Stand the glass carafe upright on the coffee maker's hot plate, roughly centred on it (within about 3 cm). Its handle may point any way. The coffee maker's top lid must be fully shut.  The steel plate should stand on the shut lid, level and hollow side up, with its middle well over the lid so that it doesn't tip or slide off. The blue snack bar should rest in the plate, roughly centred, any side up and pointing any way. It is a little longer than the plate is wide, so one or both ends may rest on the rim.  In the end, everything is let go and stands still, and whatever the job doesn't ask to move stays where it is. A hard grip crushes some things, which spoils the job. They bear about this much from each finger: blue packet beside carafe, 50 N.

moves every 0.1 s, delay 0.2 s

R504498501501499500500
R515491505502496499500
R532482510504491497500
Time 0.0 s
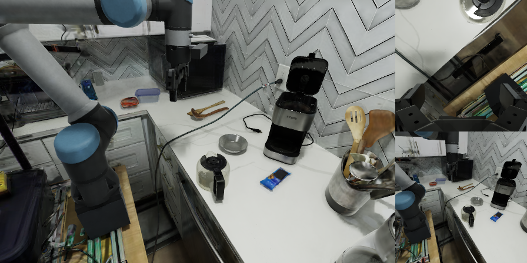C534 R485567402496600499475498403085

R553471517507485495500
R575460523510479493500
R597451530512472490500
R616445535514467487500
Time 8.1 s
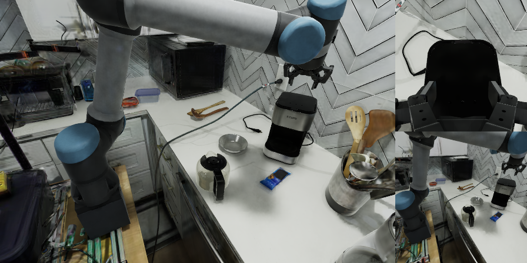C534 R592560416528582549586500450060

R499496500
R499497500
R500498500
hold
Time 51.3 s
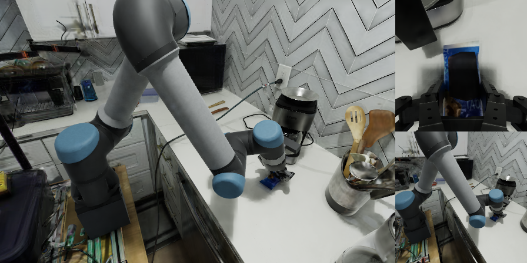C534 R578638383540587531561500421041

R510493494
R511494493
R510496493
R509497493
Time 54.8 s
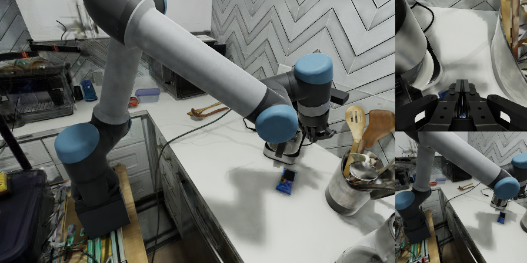C534 R597594382542586527555500416001

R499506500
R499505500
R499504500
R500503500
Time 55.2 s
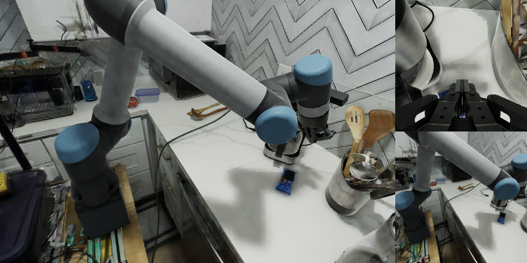C534 R597595382542586527555500416001

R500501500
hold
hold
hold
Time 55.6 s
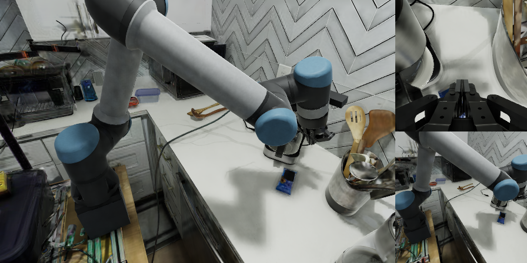C534 R597596382542587528555500416001

hold
R498504499499498500540
R496510498499496501540
R494515497498494502540
R492520496498493502540
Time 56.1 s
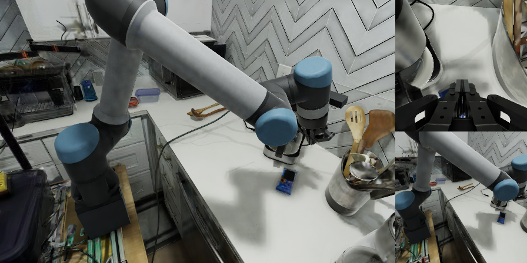C534 R597596382541587528555500416001

R491522496498492502540
R490523496498492503540
R490524495498492503529
R491523496498493503529
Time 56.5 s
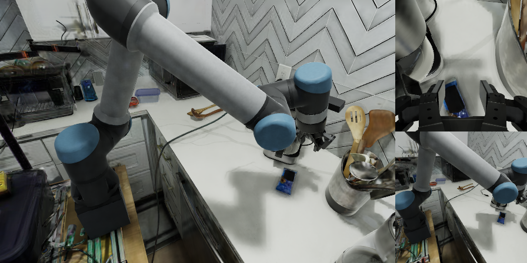C534 R596600381539588528559500419041

R491523496498493503519
R491523496498493502505
R490523495498492502500
R490524495498492503500
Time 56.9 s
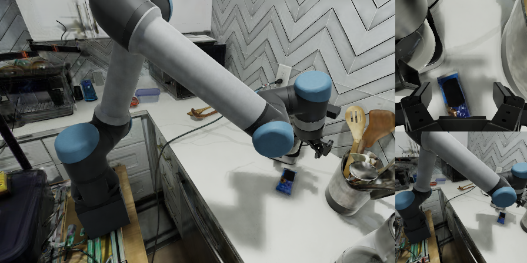C534 R593606380535589529564499424070

R490524495498492503500
R490524495498492503500
R490524495498492503500
R491523496498492503500
